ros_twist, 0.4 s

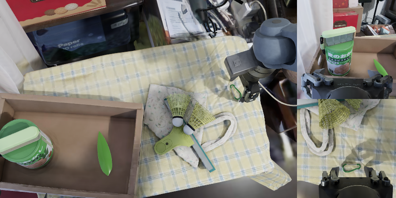R 468 -246 18, -1 8 -100, 99 11 0, 61. L 304 328 143, 79 -22 -58, -27 -96 1, 103. Camera 172 68 1098, 29 -6 -96, -22 -98 0

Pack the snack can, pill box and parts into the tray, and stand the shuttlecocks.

right_twist: {linear: {x: 0.000, y: 0.000, z: -0.008}, angular: {x: 0.00, y: 0.00, z: 0.00}}
right_gripper: {position: 0.062}
left_twist: {linear: {x: 0.000, y: 0.000, z: 0.000}, angular: {x: 0.00, y: 0.00, z: 0.00}}
left_gripper: {position: 0.103}
